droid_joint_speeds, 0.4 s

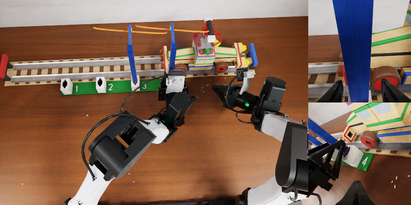R joints -15 102 40 23 -59 6, 395 -202 104, 61 73 -32, 44 -64 -63, 0. L joints -46 132 66 51 -45 -9, 460 -56 85, 98 -1 -19, -1 -100 -1, 42. Camera 29 22 899, 37 -1 -93, -4 -100 0

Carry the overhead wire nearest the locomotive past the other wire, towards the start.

[0.00, 0.00, 0.00, 0.00, 0.00, 0.00, 1.00, 0.00, 0.03, -0.03, 0.01, 0.00, -0.01, 0.55]
